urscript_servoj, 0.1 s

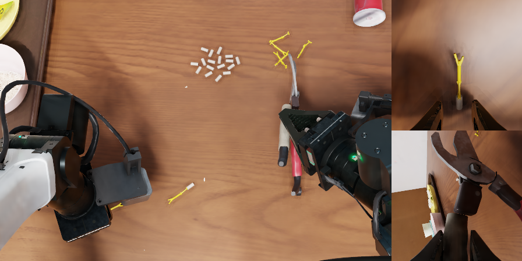R joints 29 98 17 58 -15 86, 309 -34 86, 66 65 -37, -29 -23 -93, 20. L joints -2 83 32 -39 0 65, 189 247 16, 1 0 -100, -91 -41 -1, 23. Camera -8 -1 868, 36 11 -93, 6 -99 -10
servoj([0.5106, 1.7157, 0.2997, 1.0150, -0.2668, 1.5089]) # right
rq_move(199) # right
servoj([-0.0303, 1.4400, 0.5550, -0.6858, 0.0087, 1.1293]) # left
rq_move(191) # left

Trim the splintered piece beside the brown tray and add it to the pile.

rq_move(255) # right
servoj([-0.0281, 1.4701, 0.5541, -0.6905, 0.0008, 1.1149]) # left
rq_move(192) # left
